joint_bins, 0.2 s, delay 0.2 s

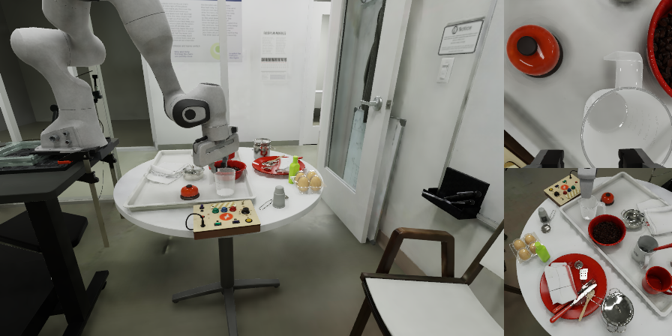R joints -50 47 22 -124 -52 164 -72, 487 -171 124, 6 4 -100, 73 69 7, 36. Camera 441 -1025 441, 18 92 -35, 98 -19 0

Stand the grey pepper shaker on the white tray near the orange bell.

129 136 133 148 135 114 117 184
